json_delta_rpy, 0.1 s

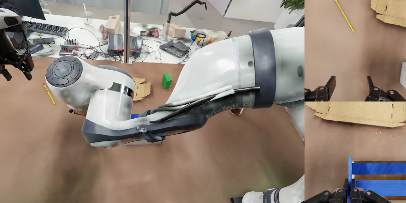R 364 125 190, 35 1 -94, 1 -100 -1, 7. L 455 390 299, 0 0 -100, 7 -100 0, 59. Camera 3 2 717, 63 -16 -76, -9 -99 13

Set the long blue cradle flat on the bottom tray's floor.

{"right": {"position": {"x": 0.1, "y": -2.2, "z": -2.8}, "rotation": {"roll": 0.2, "pitch": 0.0, "yaw": 0.0}, "grip": 0.00}}
